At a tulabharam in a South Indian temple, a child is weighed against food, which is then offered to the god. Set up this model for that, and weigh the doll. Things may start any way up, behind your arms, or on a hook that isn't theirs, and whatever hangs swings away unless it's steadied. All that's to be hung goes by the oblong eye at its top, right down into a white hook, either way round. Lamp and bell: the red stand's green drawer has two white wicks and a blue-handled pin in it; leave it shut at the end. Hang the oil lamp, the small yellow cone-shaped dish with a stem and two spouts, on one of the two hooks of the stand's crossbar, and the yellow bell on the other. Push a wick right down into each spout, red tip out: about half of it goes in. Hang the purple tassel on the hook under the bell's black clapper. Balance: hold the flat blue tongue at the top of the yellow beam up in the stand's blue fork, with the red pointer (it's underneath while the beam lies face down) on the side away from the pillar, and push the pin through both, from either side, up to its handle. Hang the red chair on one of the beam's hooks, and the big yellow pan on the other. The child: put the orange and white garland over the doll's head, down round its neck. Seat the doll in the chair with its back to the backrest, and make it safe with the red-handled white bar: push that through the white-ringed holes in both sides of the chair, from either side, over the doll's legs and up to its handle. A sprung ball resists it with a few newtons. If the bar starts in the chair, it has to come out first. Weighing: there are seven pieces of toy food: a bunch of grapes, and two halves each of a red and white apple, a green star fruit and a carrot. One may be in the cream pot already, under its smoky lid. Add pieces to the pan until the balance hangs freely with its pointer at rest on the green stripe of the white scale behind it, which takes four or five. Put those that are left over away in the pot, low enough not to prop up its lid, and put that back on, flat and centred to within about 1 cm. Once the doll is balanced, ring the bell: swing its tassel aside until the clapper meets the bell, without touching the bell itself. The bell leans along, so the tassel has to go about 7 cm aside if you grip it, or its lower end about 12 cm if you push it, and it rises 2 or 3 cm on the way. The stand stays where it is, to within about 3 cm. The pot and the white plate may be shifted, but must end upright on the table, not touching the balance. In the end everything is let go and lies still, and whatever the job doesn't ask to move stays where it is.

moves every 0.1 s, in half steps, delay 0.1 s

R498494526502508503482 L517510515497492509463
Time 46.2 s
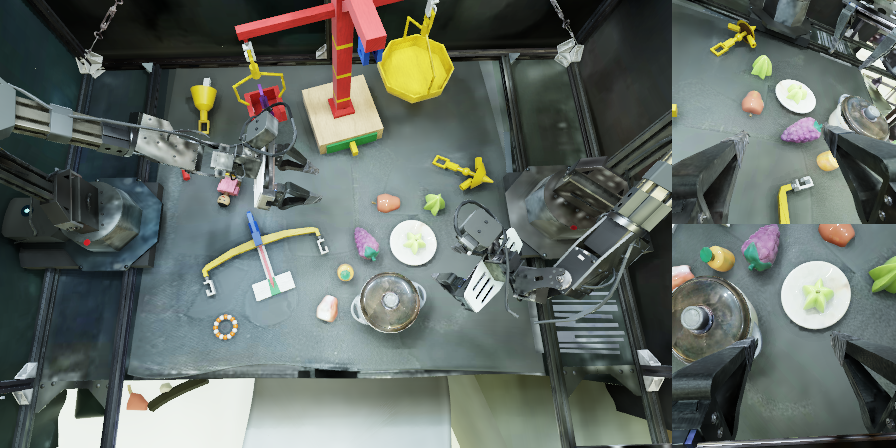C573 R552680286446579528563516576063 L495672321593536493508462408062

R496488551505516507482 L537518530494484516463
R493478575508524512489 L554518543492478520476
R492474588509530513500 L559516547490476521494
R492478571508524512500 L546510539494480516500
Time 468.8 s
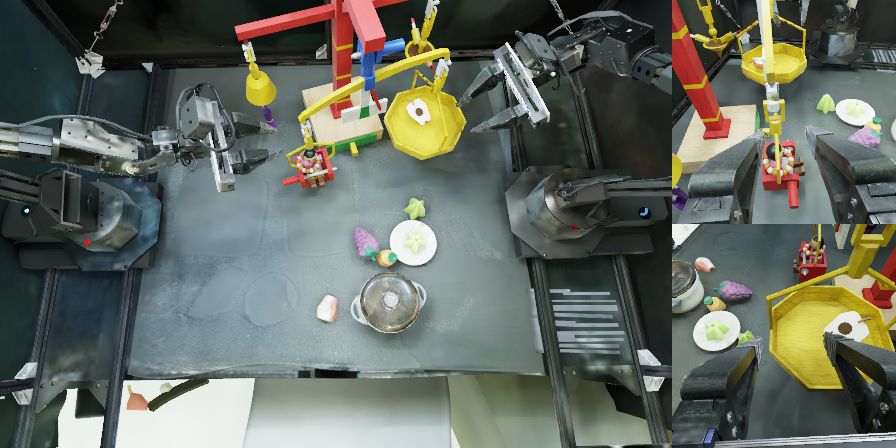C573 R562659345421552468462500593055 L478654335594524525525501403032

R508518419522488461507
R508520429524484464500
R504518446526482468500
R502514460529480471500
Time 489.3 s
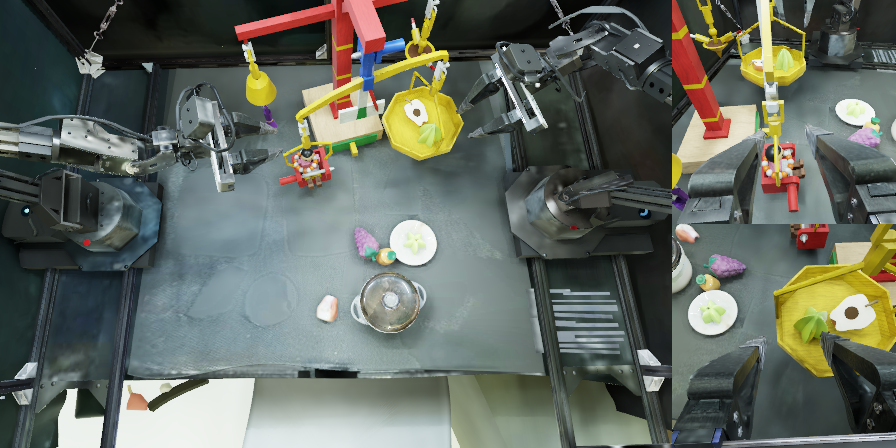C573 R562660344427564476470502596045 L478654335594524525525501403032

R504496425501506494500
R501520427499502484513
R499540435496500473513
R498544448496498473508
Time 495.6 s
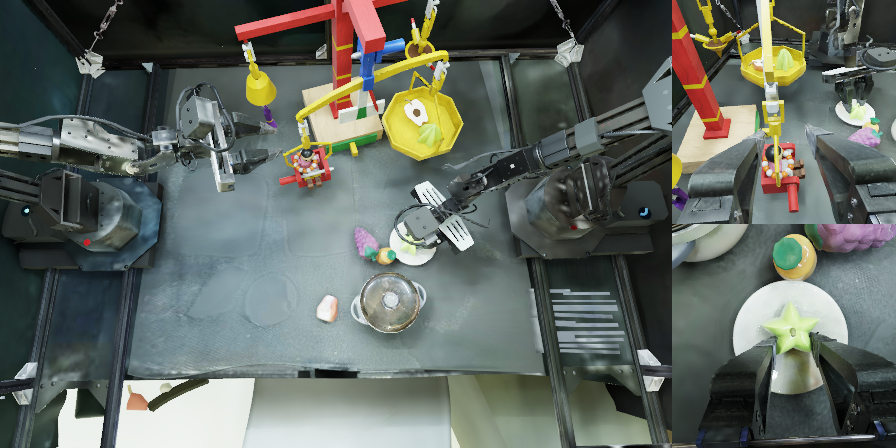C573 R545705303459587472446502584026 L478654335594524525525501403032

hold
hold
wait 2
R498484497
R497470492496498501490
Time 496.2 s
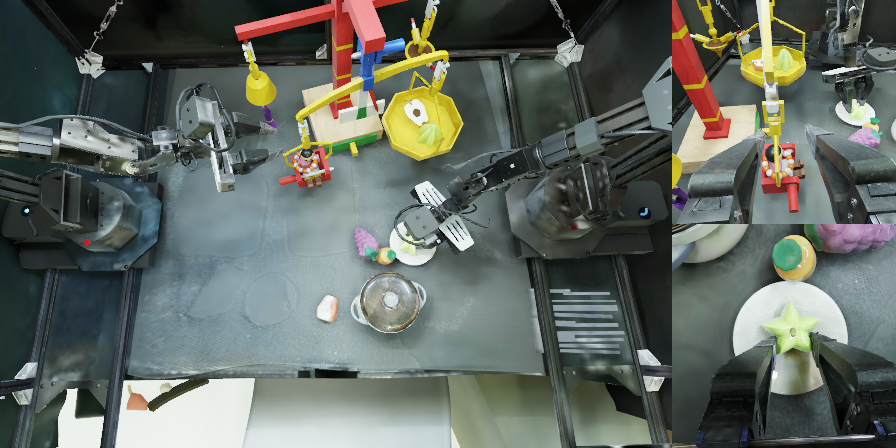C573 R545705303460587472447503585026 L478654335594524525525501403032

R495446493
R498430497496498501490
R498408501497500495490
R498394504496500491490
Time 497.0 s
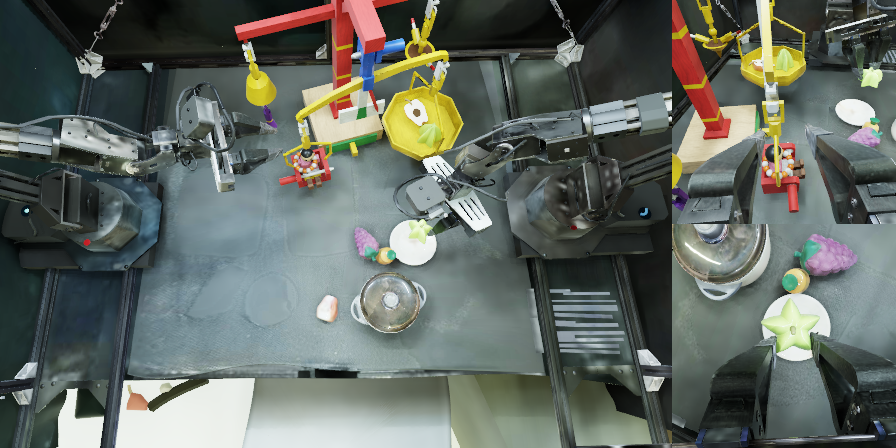C573 R546674305469589468454515587026 L478654335594524525525501403032

R534414588500524486490
R539420592497526488490
R546424592489524495490
R550426592486520500490
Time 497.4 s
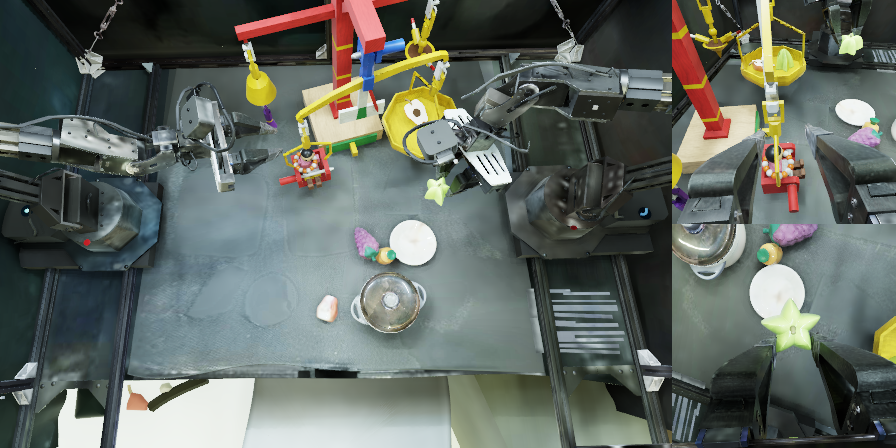C573 R553661320472591470468521592026 L478654335594524525525501403032

R551428589480518509490
R550426584477516520490
R536440582481510530490
R525456580488508535490
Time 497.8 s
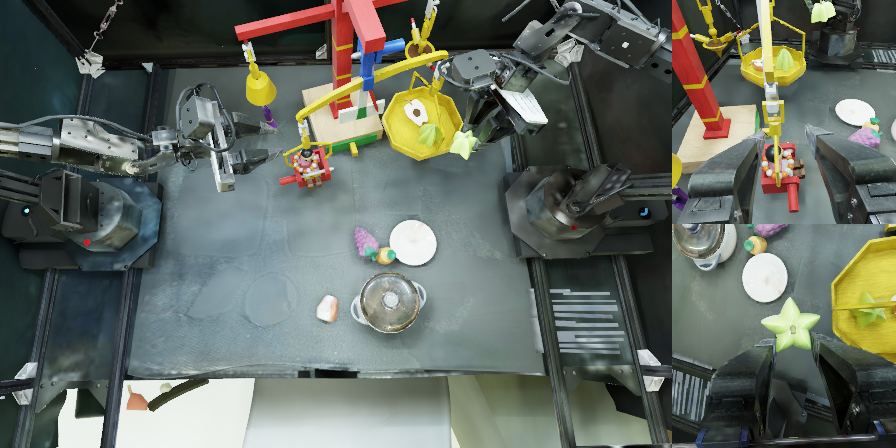C573 R563649336462585463473528592026 L478654335594524525525501403032

R509474556493504529490
R499492559497502531490
R490506567502500535490
R493510561502504528490
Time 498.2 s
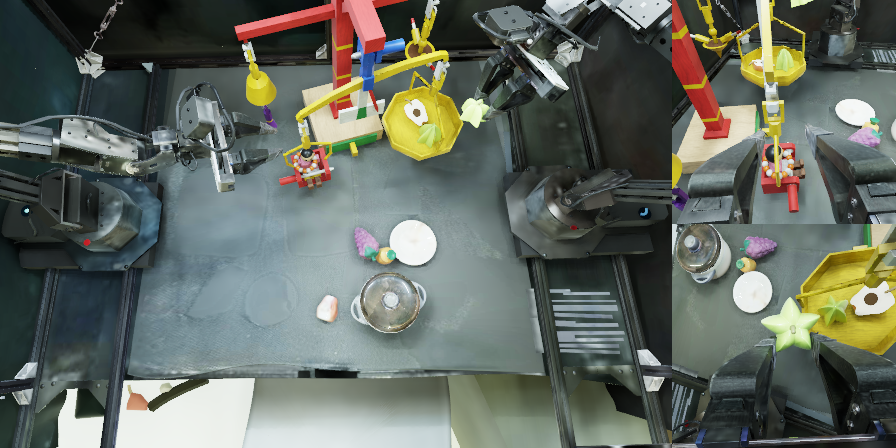C573 R564647347446575462467523592026 L478654335594524525525501403032

R492526556501506523490
R490540556506504523490
R490542556505504521490
R493540546504506517490
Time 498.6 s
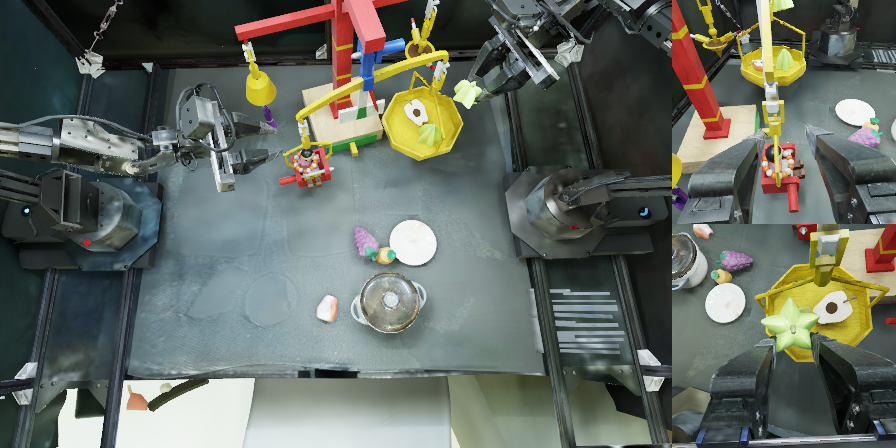C573 R562652358436569467465513593026 L478654335594524525525501403032

R493538536503506512490
R495536528502506511490
R496532522500504507490
R499522513498504504490
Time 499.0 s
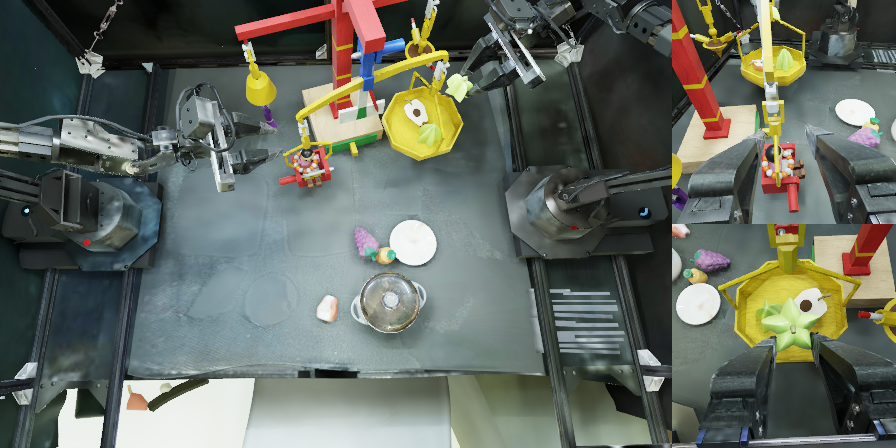C573 R561657363431566470465506594026 L478654335594524525525501403032

R498518508498504504490
R498516508
R501520509499504503490
R502518506
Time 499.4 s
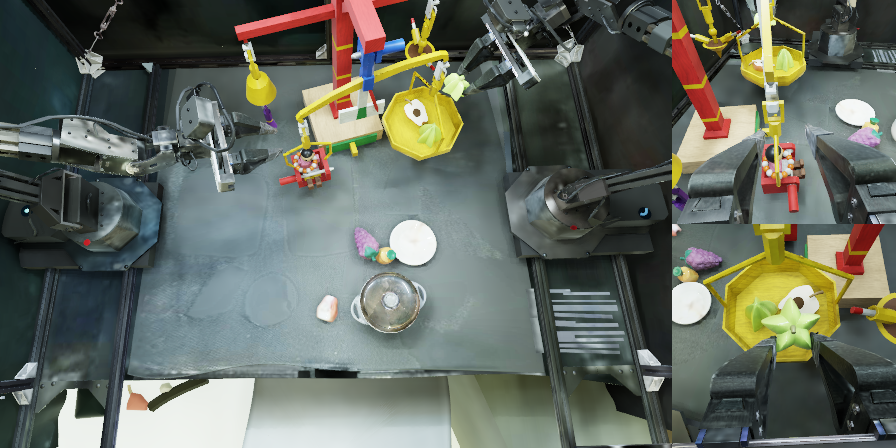C573 R561660365430566471466504594026 L478654335594524525525501403032

R501516504
R501516504497504502490
R499516506
R501514504
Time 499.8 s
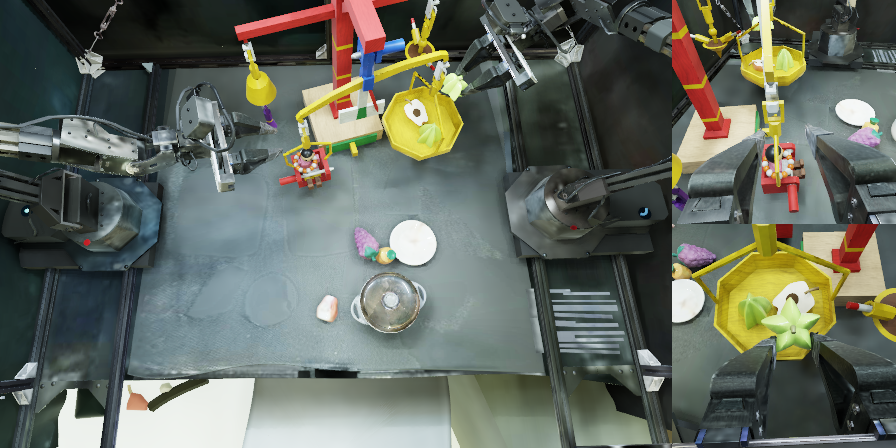C573 R560661367429565473466503594026 L478654335594524525525501403032

R501510502
R502508499
R501506497
R502506496
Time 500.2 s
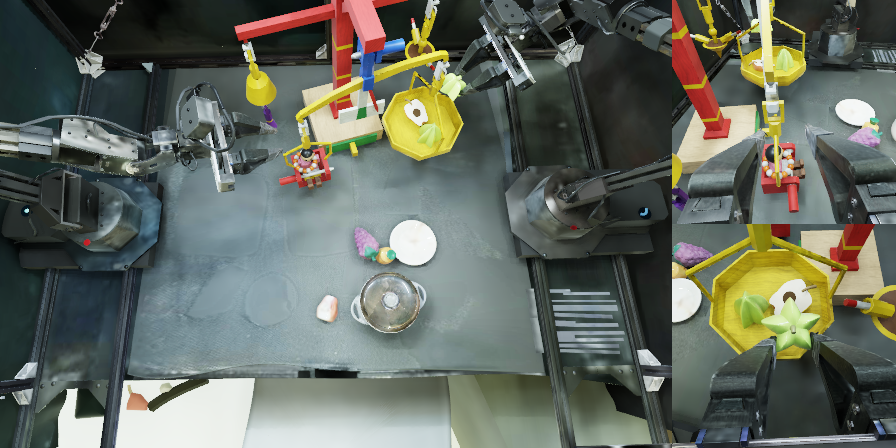C573 R560662367429565473467503594026 L478654335594524525525501403032

R501506497
R501504497
hold
hold
hold
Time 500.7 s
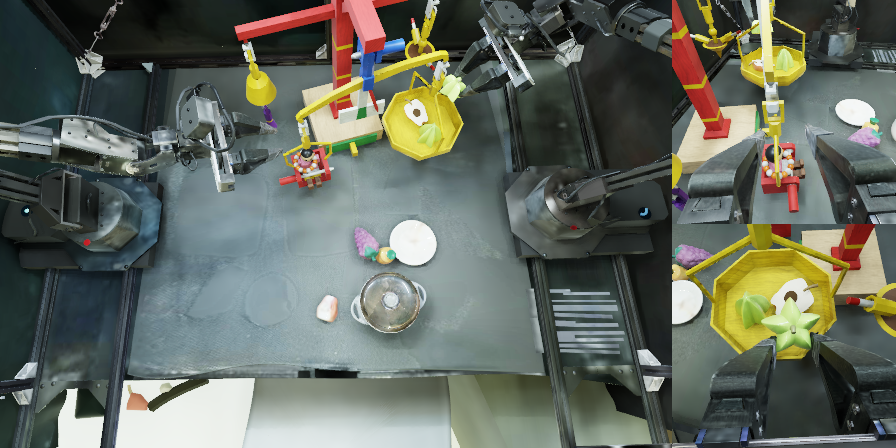C573 R560663367429565472467505594026 L478654335594524525525501403032

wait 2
R497510499504500495490
R495522496508500490490
R486528493508500487490
R475526485506498491490
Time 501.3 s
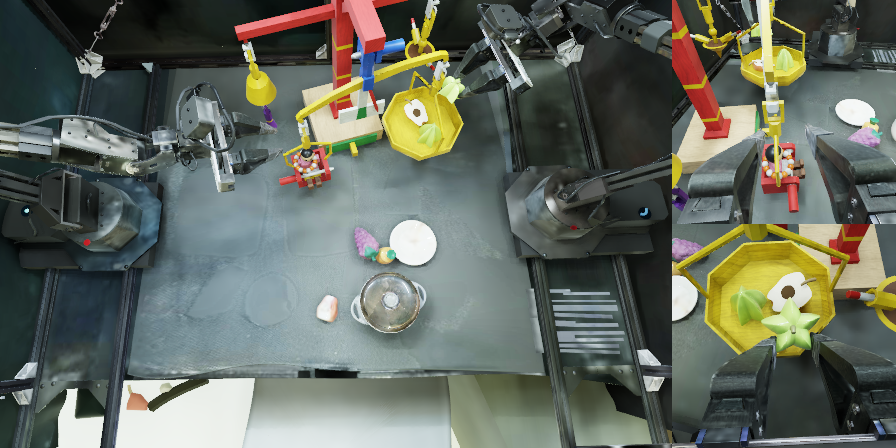C573 R560666367431568475469504595026 L478654335594524525525501403032

R477518487505498494490
R483516490
R487516492
R490516492
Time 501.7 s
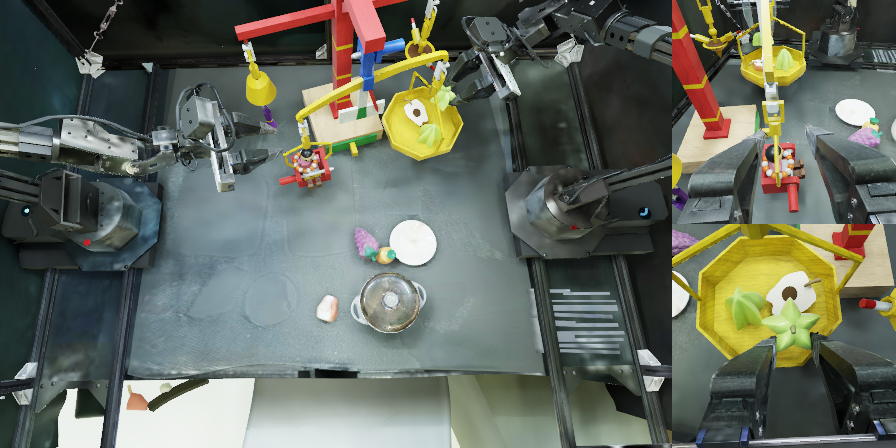C573 R557669366433570477469502595026 L478654335594524525525501403032

R488514493
R491510494
R494510495
R494512495
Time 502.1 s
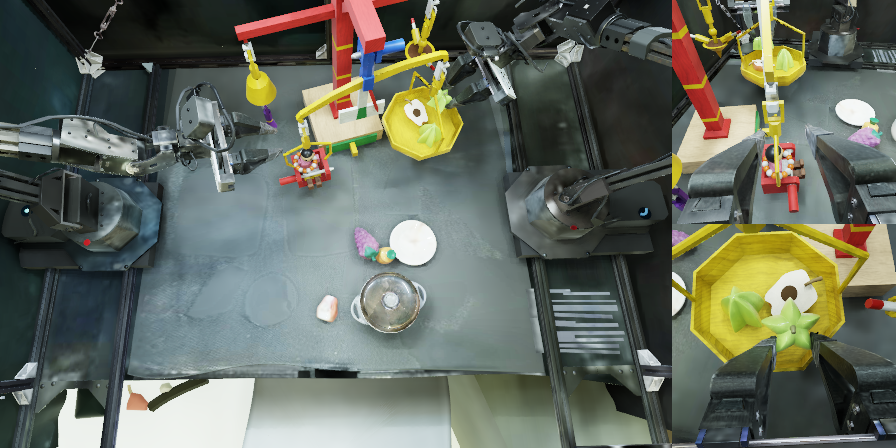C573 R556671366433570477469502595026 L478654335594524525525501403032

R493512493
R493510493
R494506492
R497502495
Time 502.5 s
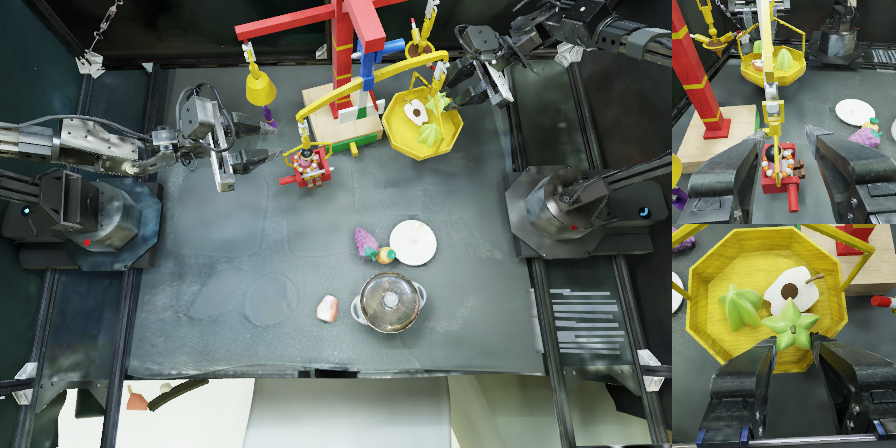C573 R556673366433570477469502595026 L478654335594524525525501403032

R495502493
R497500495
R497500495
R497502495
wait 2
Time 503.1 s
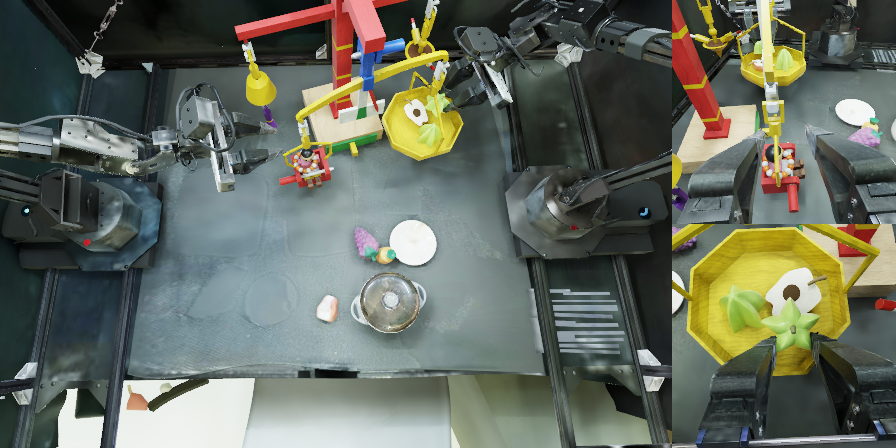C573 R555673365433570476468502595026 L478654335594524525525501403032

hold
R502500499500500500514
R500500500500500500510
R501500502500500500508
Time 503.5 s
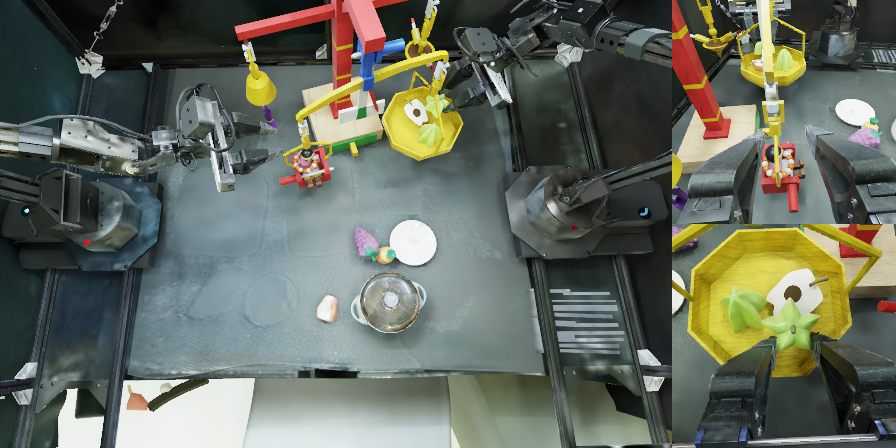C573 R555673365433571476468502595036 L478654335594524525525501403032

hold
hold
hold
hold
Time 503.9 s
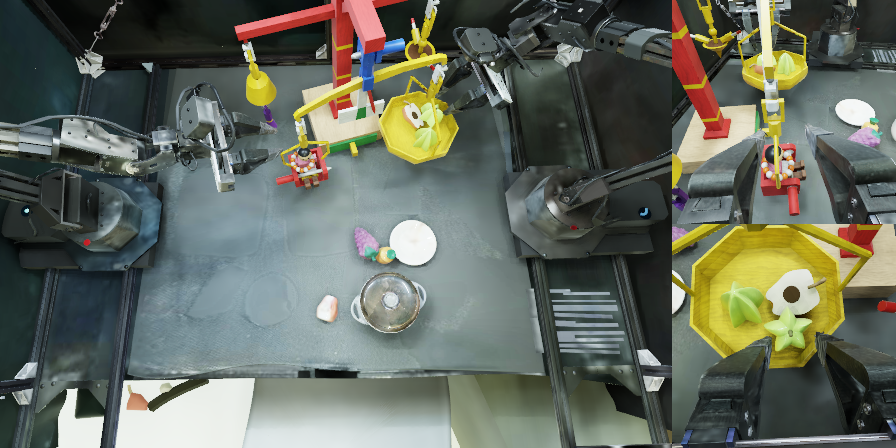C573 R555673365433570476468502595036 L478654335594524525525501403032

hold
hold
hold
hold
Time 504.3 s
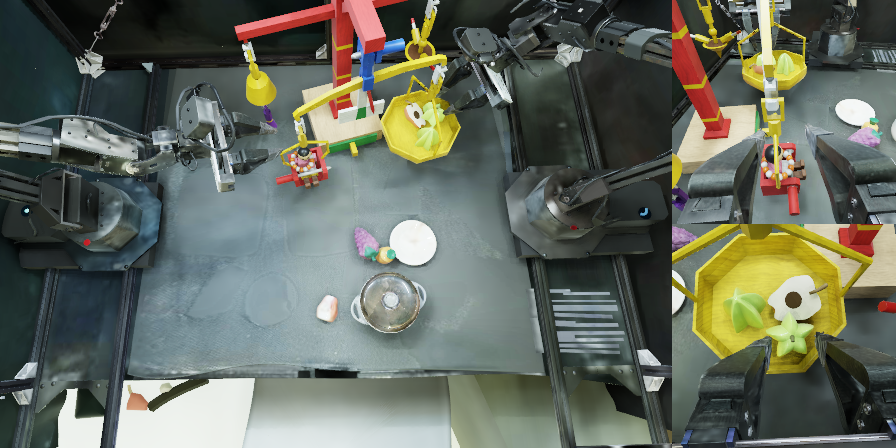C573 R555673365433570476468502595036 L478654335594524525525501403032

hold
hold
hold
hold
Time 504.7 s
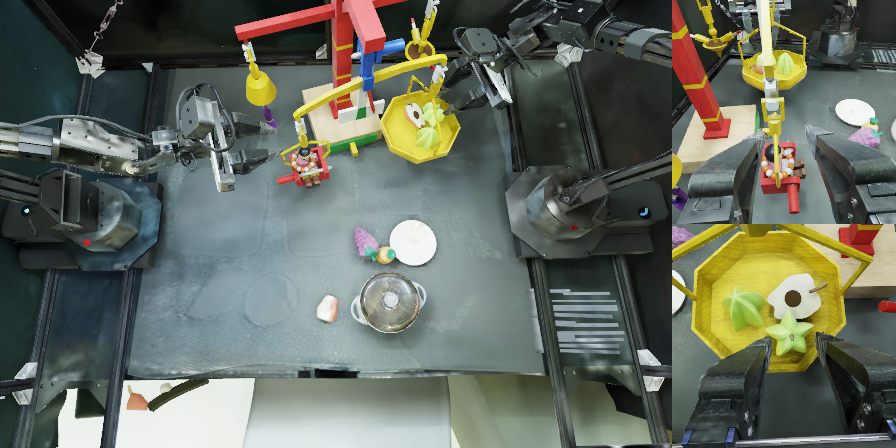C573 R555673365433571476468502595036 L478654335594524525525501403032

hold
hold
hold
hold
hold
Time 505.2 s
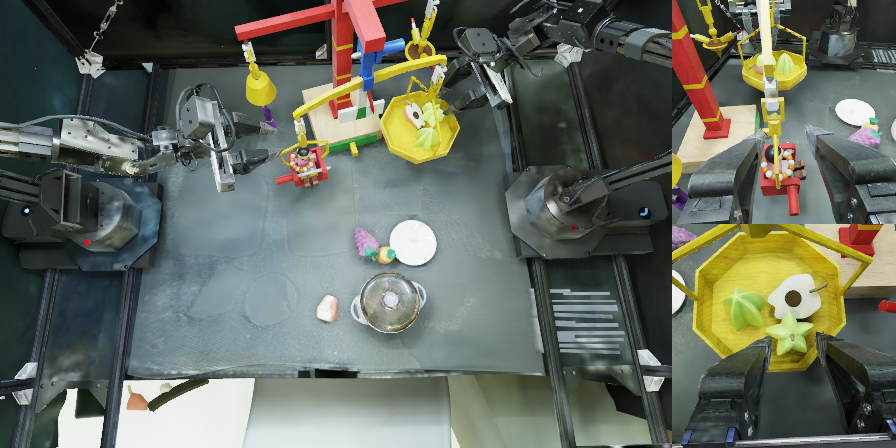C573 R555673365433571476468502595036 L478654335594524525525501403032

hold
hold
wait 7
R503484501
R504468502
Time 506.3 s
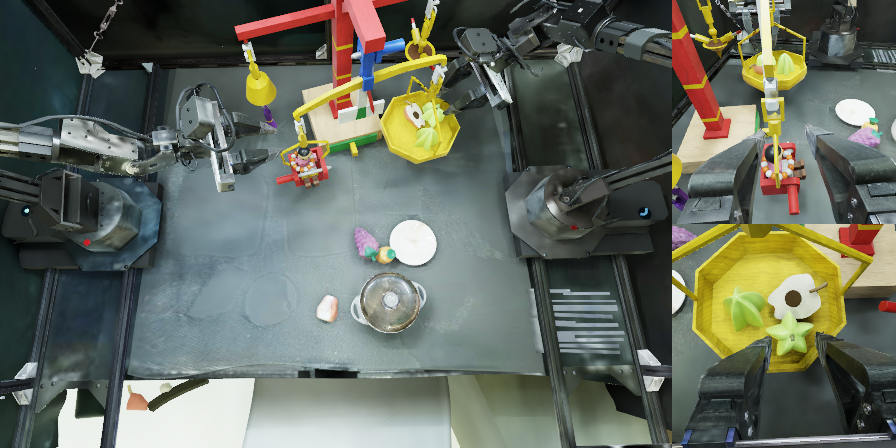C573 R556673364434571475468503595036 L478654335594524525525501403032

R528460512
R547458523
R535456495498508494500
R512454460495514486500
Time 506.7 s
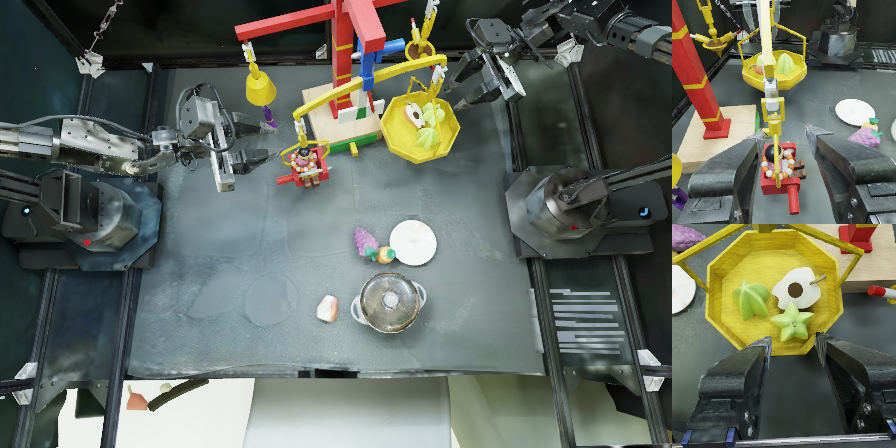C573 R562668365434571475470506595036 L478654335594524525525501403032

R494458446497512485500
R489464435495512486500
R490468429494516485500
R492472438497514488500
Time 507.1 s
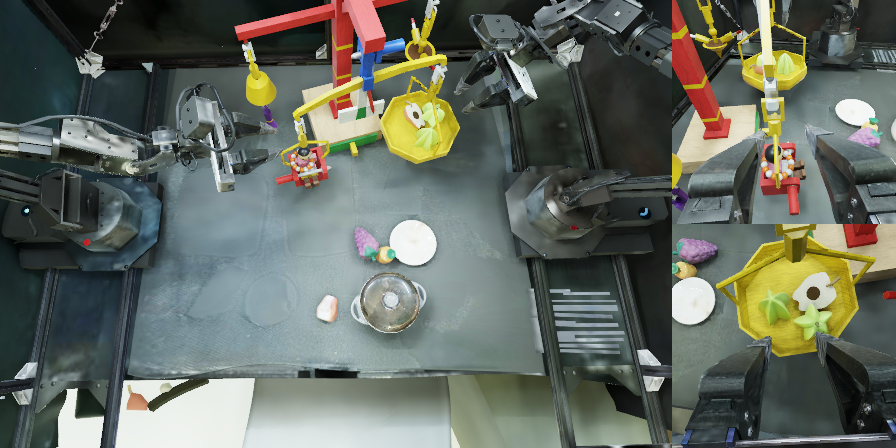C573 R561660355438576480482512598036 L478654335594524525525501403032

R491478434494514487500
R493480430490520485500
R494488427488522479528
R494496431488520475528
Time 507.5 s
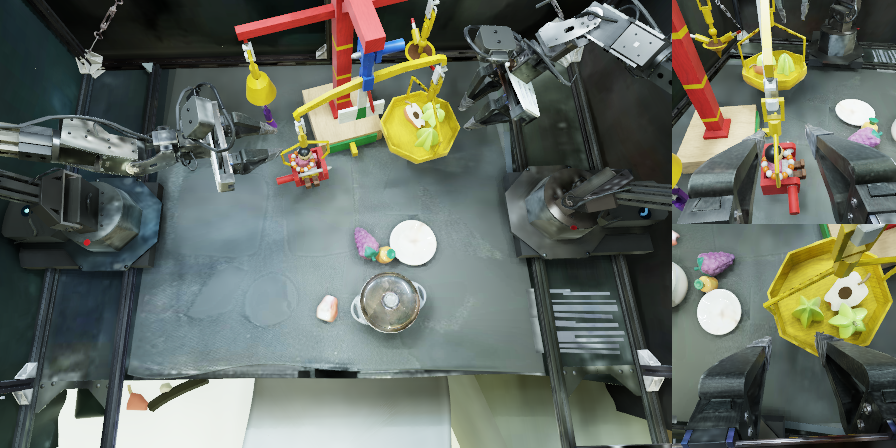C573 R560656343443580482497520598046 L478654335594524525525501403032

R494504441490520471517
R491508448490520468500
R483506458496520469500
R477506463499520467500
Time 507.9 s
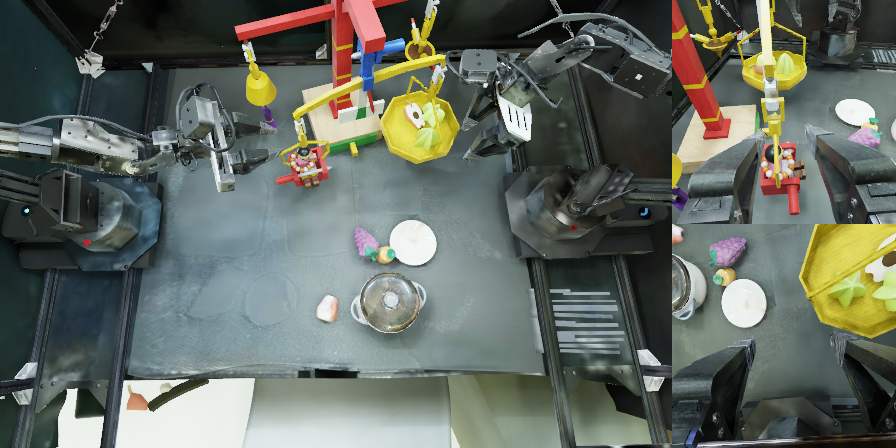C573 R560658332458589482517527595063 L478654335594524525525501403032

R472510466505520468500
R469512468509520467500
R461514468517520472500
R455514466521520474500
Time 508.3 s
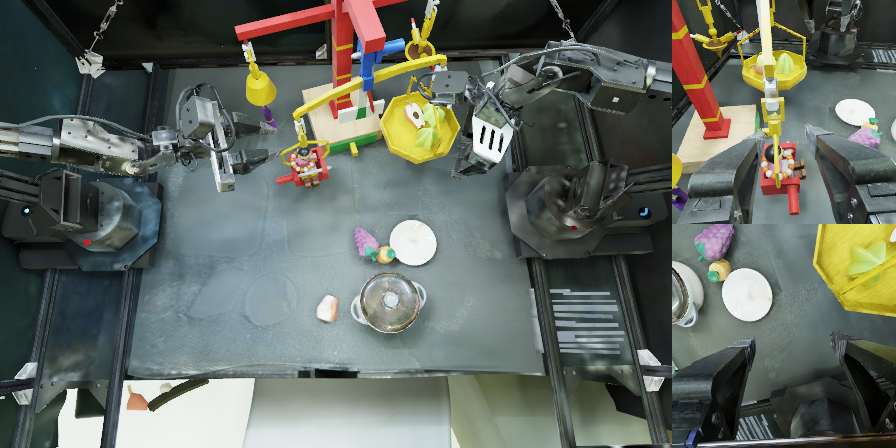C573 R556661326476596489537519591063 L478654335594524525525501403032

R447514461527520479500
R441516460532520483500
R436516452534520494500
R432516450534520501500
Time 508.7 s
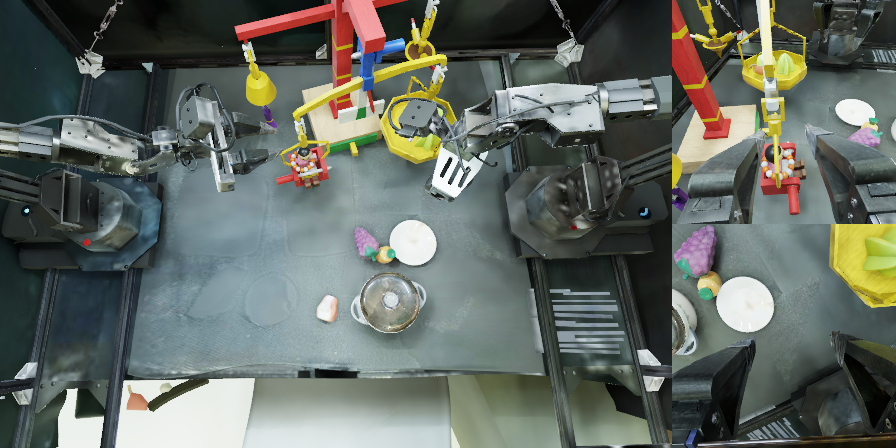C573 R548666318489599507553500585063 L478654335594524525525501403032

R448508463525510505500
R448508463524510510500
R442510457526514516500
R445510455523510516500
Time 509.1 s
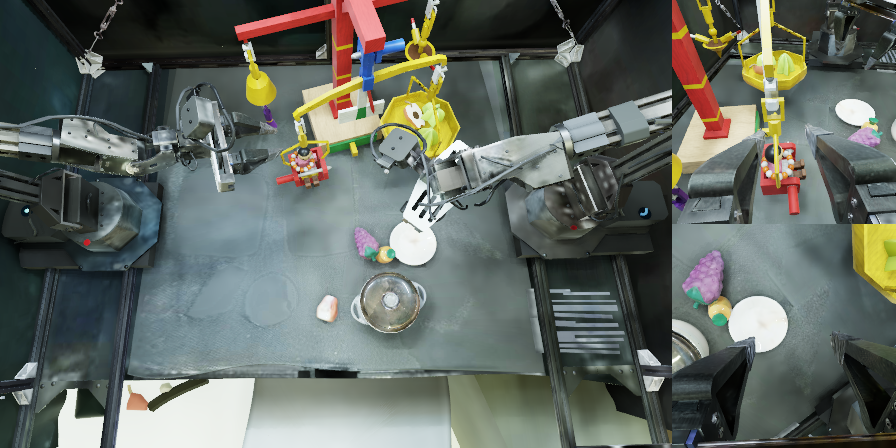C573 R540670311489597524563488577063 L478654335594524525525501403032

R443512449519508521500
R441518448519514524500
R446516452516512523500
R446526452512510525500
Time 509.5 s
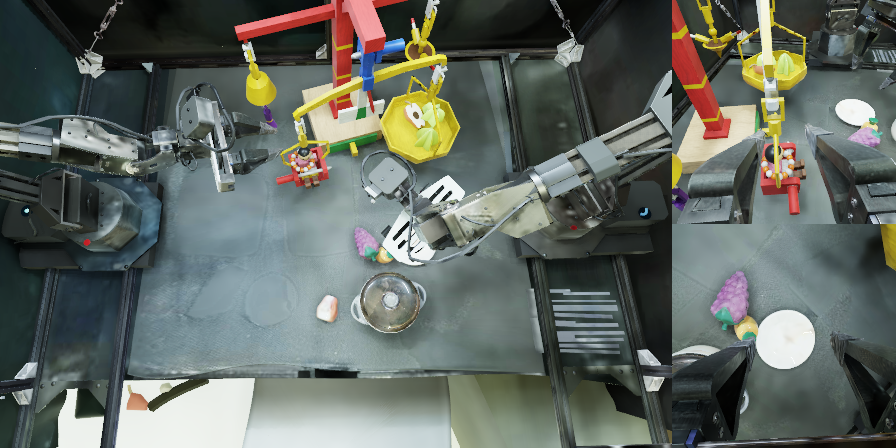C573 R533675303483592535571486569063 L478654335594524525525501403032

R443530456509512528500
R447528461508512526500
R455528473503510522500
R462526483501508519500
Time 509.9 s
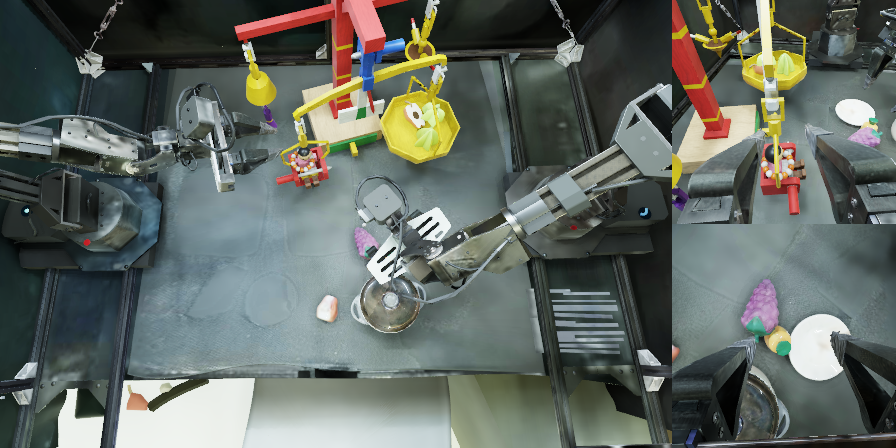C573 R526683297477588541579492561063 L478654335594524525525501403032

R466522489499508516500
R470516491499506513500
R476504492500502510500
R478500496500500510500
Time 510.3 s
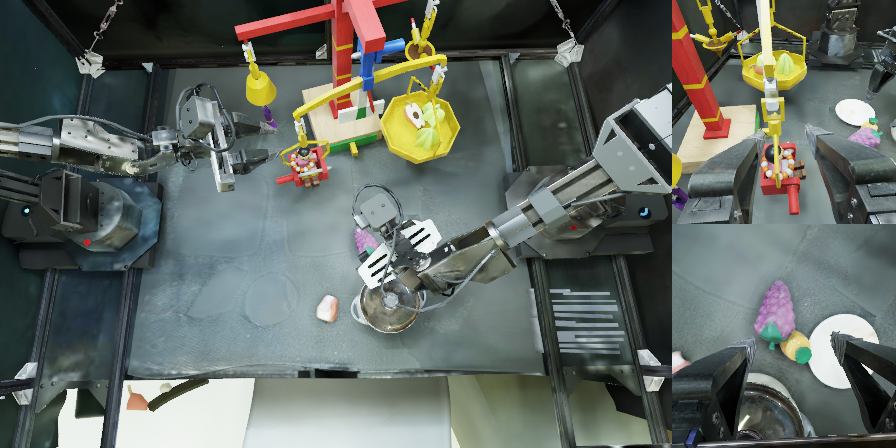C573 R524689297475587542582496557063 L478654335594524525525501403032

R479500497500502510500
R481500501498502508500
R482500502498502508500
R483500504498502508500
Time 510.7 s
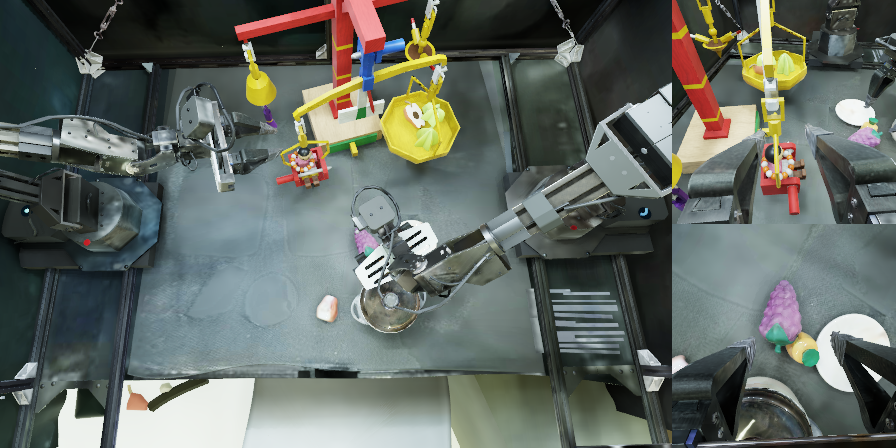C573 R522690296474587541583499555063 L478654335594524525525501403032

R485502506499504506500
R487504506499502506500
R487500506
R489494502
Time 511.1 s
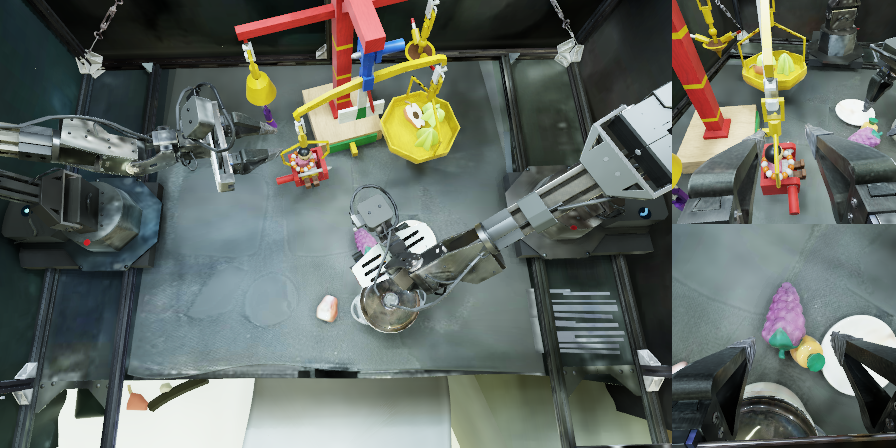C573 R521692297474588541584501554063 L478654335594524525525501403032

R494496502
R492494503
R494494502
R494494502
R494492502
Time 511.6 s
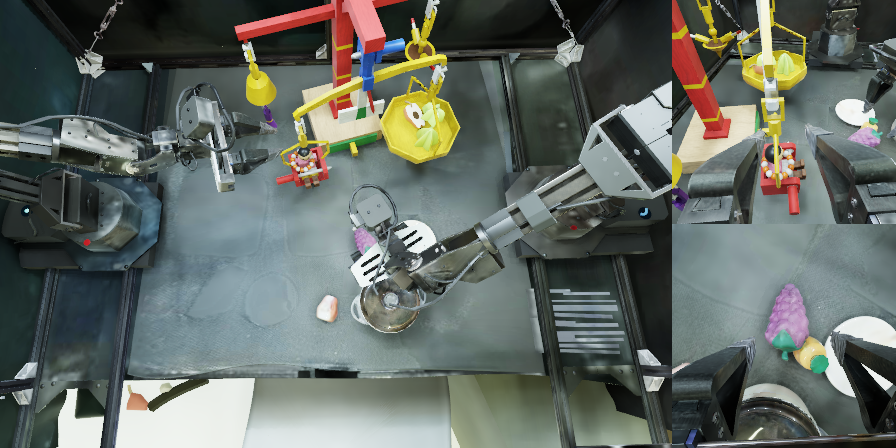C573 R520692297473587541584501554063 L478654335594524525525501403032

R497494502
R498496501
hold
hold
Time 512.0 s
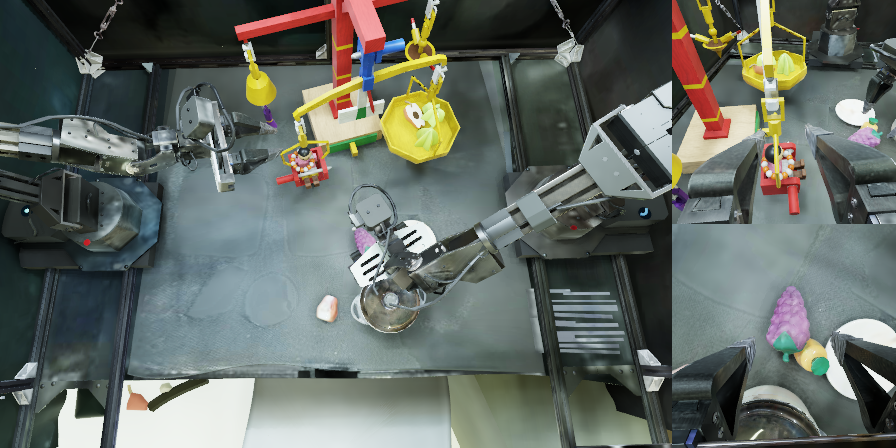C573 R520691297472587541584502554063 L478654335594524525525501403032

hold
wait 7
R498512501
R495524503500498500500
R492538510
